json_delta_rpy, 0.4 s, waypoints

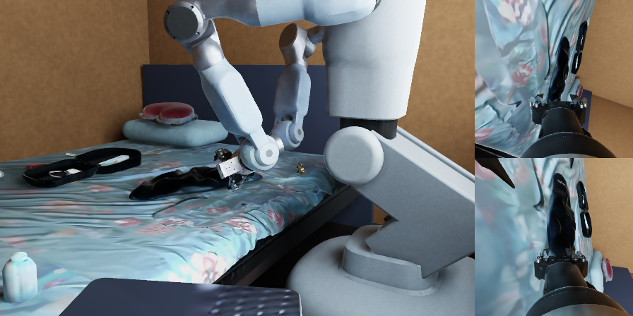R 509 -100 35, 81 -5 -59, 57 -20 80, 57. L 428 54 94, 75 -52 -40, 47 0 88, 88. Camera -311 1142 433, 52 -83 -21, -85 -53 0

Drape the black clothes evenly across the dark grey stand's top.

{"right": {"position": {"x": -4.2, "y": -3.9, "z": 12.0}, "rotation": {"roll": -0.1, "pitch": 0.8, "yaw": -0.4}, "grip": 0.12}, "left": {"grip": 0.86}}
